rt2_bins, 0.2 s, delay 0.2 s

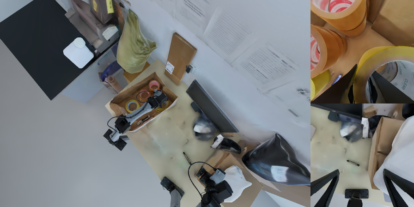R 273 -350 306, 47 1 -88, 3 -100 0, 98. L 476 222 96, 28 18 -94, 46 -89 -3, 24. Camera 265 62 1235, 16 13 -98, 61 -79 0

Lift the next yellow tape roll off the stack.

0 128 128 128 128 128 128 0 124 138 160 127 125 135 255
